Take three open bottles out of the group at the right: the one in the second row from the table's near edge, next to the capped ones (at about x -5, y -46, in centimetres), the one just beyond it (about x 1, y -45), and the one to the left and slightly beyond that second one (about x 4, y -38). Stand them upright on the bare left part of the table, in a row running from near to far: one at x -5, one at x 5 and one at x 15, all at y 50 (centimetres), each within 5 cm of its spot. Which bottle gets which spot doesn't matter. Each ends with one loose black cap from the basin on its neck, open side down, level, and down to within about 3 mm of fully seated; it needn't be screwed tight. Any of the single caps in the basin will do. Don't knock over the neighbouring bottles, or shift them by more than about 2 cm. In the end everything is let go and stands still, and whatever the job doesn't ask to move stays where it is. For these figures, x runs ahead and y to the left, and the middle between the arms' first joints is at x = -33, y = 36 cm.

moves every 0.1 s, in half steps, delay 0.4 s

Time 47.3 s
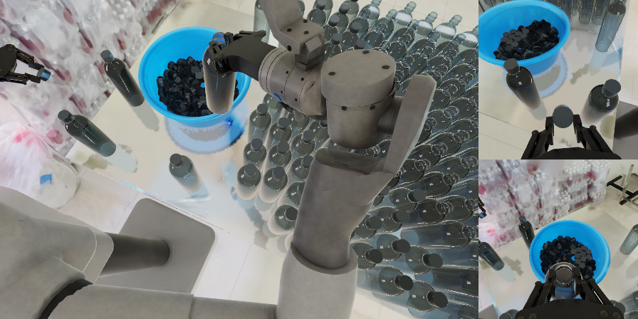C570 R489584331447546571581502559022e518605224 L376634354580560498497500400027e274611296

R380504524500474497490
R379506523500476497490 Le499490498
R380506522499476496490e478480570 Le499490498
R380506522499476496490e472470570
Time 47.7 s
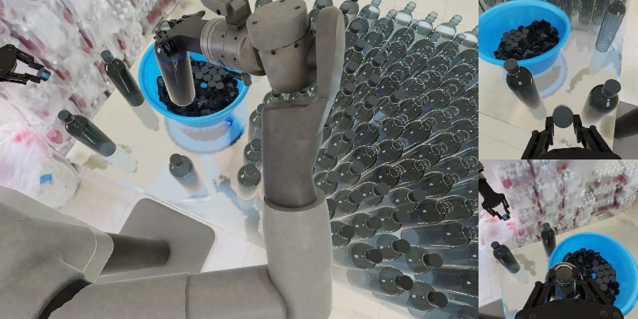C570 R465586340435547559568502573022e517605239 L376634354580560498497500400027e274611296

R384504523501476494490
R383506525500476497490
R383510522500476497490
R383516522500476497490
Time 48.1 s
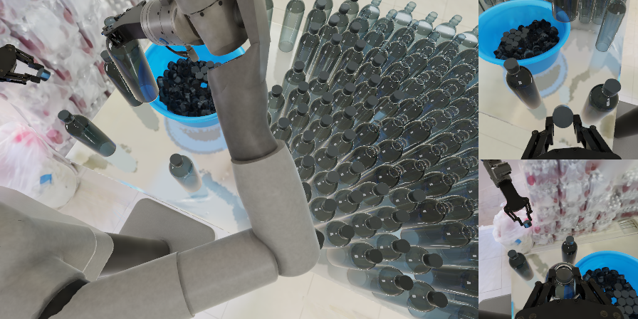C570 R438589346426550545553502585022e512603257 L376634354580560498497500400027e273610295

R399540519500480497490
R413564518500482497490e462506542
R448594512499488498490e483528517
R473608505
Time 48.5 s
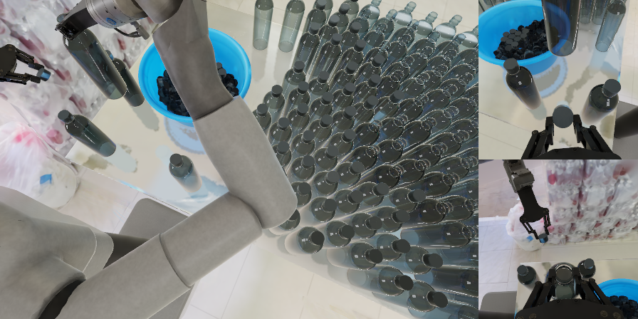C570 R415593351421553532538501592022e504600272 L376634354580560498497500400027e273610295

R490610500
R496604495
R500592497
R499584496
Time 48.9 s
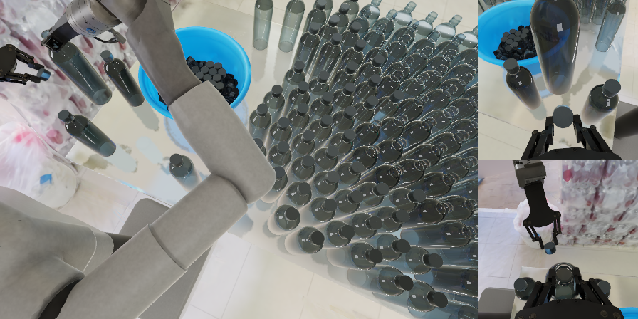C570 R400608354420555524528500596022e497603279 L376634354580560498497500400027e273610295

R497568497
R497562497
R497548500
R499540498
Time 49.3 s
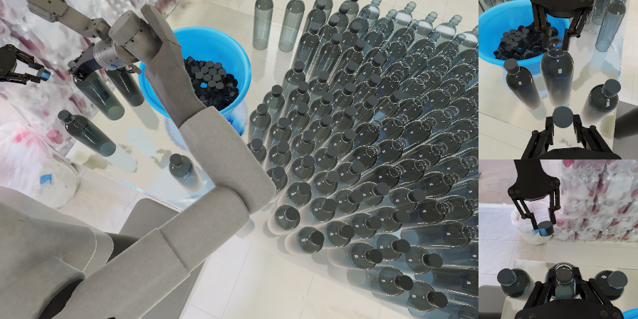C570 R399629354420555523528501596022e499614277 L376634354580560498497500400027e273610295

R497526500e495524494
R500518500e496522495
hold
hold
